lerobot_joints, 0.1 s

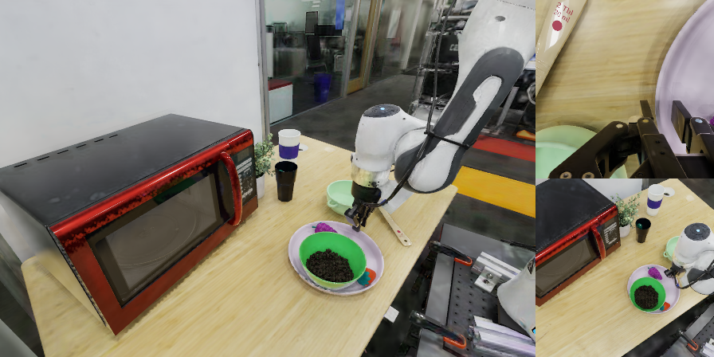R joints -7 7 2 -157 -21 164 29, 387 -29 44, -2 -10 -100, 26 96 -10, 25. Camera 273 581 554, 50 -69 -53, -81 -58 0
{"j1.pos": -7.0, "j2.pos": 6.9, "j3.pos": 2.3, "j4.pos": -156.6, "j5.pos": -21.4, "j6.pos": 163.7, "j7.pos": 29.1, "grip.pos": 29}

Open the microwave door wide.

{"j1.pos": -6.8, "j2.pos": -7.0, "j3.pos": 4.5, "j4.pos": -158.2, "j5.pos": -11.7, "j6.pos": 151.9, "j7.pos": 20.9, "grip.pos": 44}
